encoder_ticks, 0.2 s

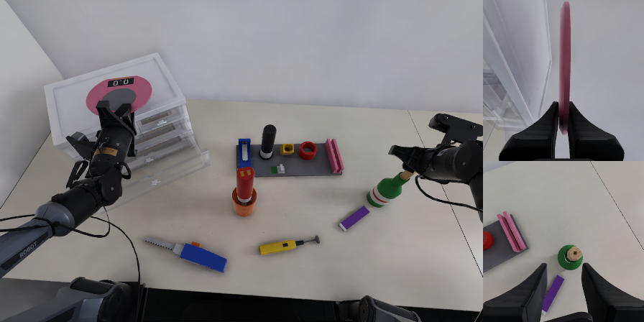R joints -22 73 -62 -6 51 13, 310 -396 242, 49 -23 -84, -42 -91 1, 37. L joints -10 73 -31 -20 -36 -74, 388 299 291, 99 10 -6, 6 1 100, 8. Camera 3 -2 709, 53 3 -85, 7 -100 1
1797,2881,1341,1975,2632,2191,37,1935,2881,1696,1822,1639,1206,8

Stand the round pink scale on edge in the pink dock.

1820,2842,1395,1990,2559,2130,38,1890,2875,1658,1843,1739,1226,0
